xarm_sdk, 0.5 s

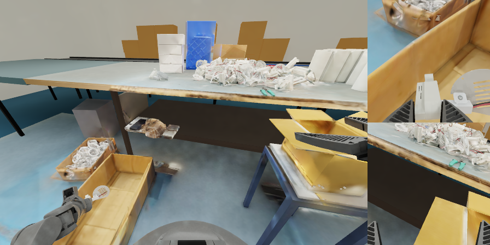R 326 -332 806, 93 1 -36, 12 -95 28, 119. L 448 552 265, 58 40 -72, 57 -82 0, 32. Base. Camera 37 25 991, 87 0 -50, 0 -100 0
right.set_servo_cartesian([326.3, -331.7, 806.5, 142.0, -63.0, 42.0])
right.set_gripper_position(843)
left.set_servo_cartesian([448.4, 552.5, 264.6, -179.9, -44.3, 34.4])
left.set_gripper_position(227)
base.move(0.0, 0.0, 0.0)

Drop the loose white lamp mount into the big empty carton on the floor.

right.set_servo_cartesian([326.3, -331.8, 806.6, 142.0, -63.0, 41.9])
right.set_gripper_position(842)
left.set_servo_cartesian([450.9, 554.7, 267.3, -179.9, -44.6, 34.5])
left.set_gripper_position(0)
base.move(-0.1, 0.0, 0.0)
